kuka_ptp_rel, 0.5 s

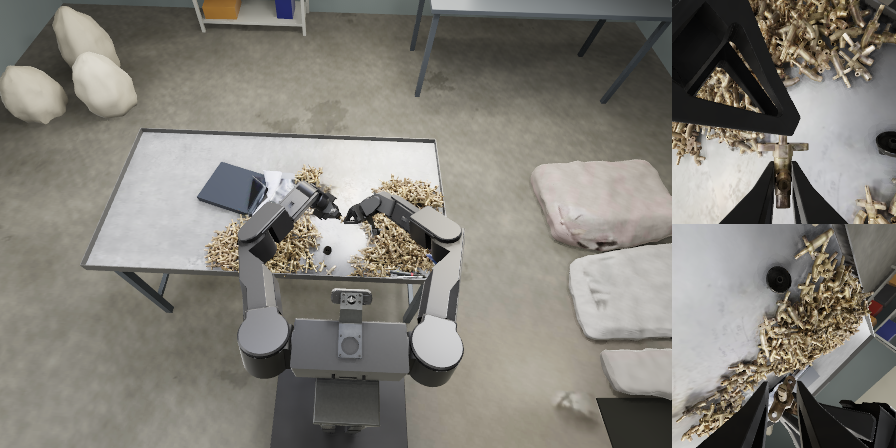R joints -77 16 103 -51 59 -22 -53, 550 11 162, -10 67 -74, -62 54 57, 20. L joints 71 -15 -73 48 -33 -60 46, 571 47 159, -5 -65 -76, -72 55 -43, 12. Camera -194 29 1373, 52 2 -86, 5 -100 1

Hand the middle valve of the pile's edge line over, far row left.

R: PTP_REL {A1 -1.95, A2 5.20, A3 -0.78, A4 -7.26, A5 -3.12, A6 7.33, A7 1.13}
R: GRIP(20.6)
L: PTP_REL {A1 -1.35, A2 -0.56, A3 4.42, A4 -0.20, A5 3.82, A6 -2.34, A7 -6.57}
L: GRIP(0.0)
